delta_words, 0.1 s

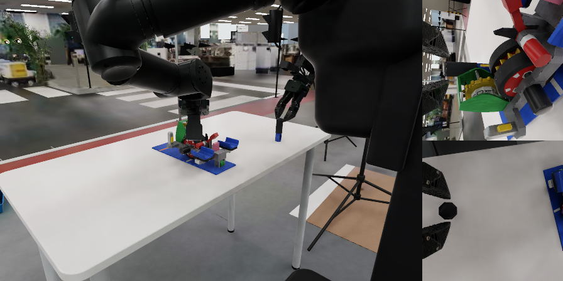R 289 310 1124, -43 87 -22, -47 -1 88, 37. L -57 248 984, -3 47 88, -100 0 -4, 36. Camera 403, 0 34 94, 100 0 0

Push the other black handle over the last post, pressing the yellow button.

R left 3 down 5 near 3 tipaway 0 close 4 L right 0 tipaway 0 open 1
